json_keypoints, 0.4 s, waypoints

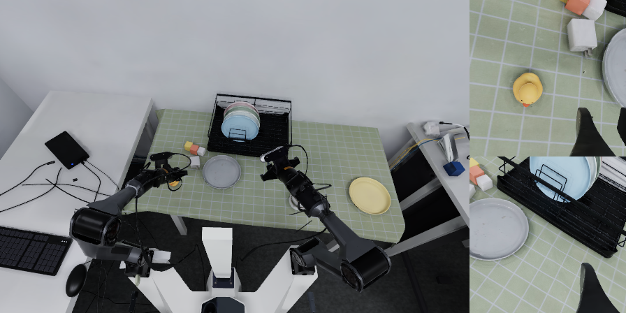R 298 -192 280, 74 19 -64, 39 -90 19, 33. L 320 191 151, 51 -21 -83, 1 -97 25, 26. Camera -191 -24 1073, 54 -3 -84, -1 -100 2
{"right": {"points": [208.7, -214.5, 356.9, 287.2, -168.3, 274.4, 308.2, -216.1, 284.7]}, "left": {"points": [258.1, 215.8, 250.4, 319.9, 168.4, 156.3, 319.6, 213.0, 144.9]}}

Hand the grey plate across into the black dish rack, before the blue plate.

{"right": {"points": [311.4, -118.3, 410.6, 359.1, -67.8, 309.3, 392.6, -106.4, 319.3]}, "left": {"points": [383.6, 155.6, 181.1, 390.9, 92.1, 77.0, 387.1, 134.7, 60.8]}}
